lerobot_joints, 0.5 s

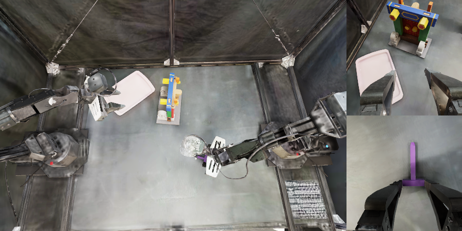R joints 13 5 40 -14 31 47, -49 -127 17, 7 25 -97, 93 -37 -3, 36. L joints 37 -40 53 -25 30 34, 149 200 202, 26 -72 -64, -94 -33 0, 50. Camera -171 24 869, 35 -2 -94, -4 -100 1
{"right_j1.pos": 13.3, "right_j2.pos": 5.3, "right_j3.pos": 40.5, "right_j4.pos": -14.1, "right_j5.pos": 30.9, "right_j6.pos": 46.6, "right_grip.pos": 58, "left_j1.pos": 37.4, "left_j2.pos": -39.6, "left_j3.pos": 53.2, "left_j4.pos": -25.3, "left_j5.pos": 29.7, "left_j6.pos": 33.9, "left_grip.pos": 80}

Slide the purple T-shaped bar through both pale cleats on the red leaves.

{"right_j1.pos": 16.3, "right_j2.pos": -9.0, "right_j3.pos": 45.3, "right_j4.pos": -16.9, "right_j5.pos": 36.9, "right_j6.pos": 45.8, "right_grip.pos": 0, "left_j1.pos": 37.4, "left_j2.pos": -39.6, "left_j3.pos": 53.2, "left_j4.pos": -25.3, "left_j5.pos": 29.7, "left_j6.pos": 33.9, "left_grip.pos": 81}
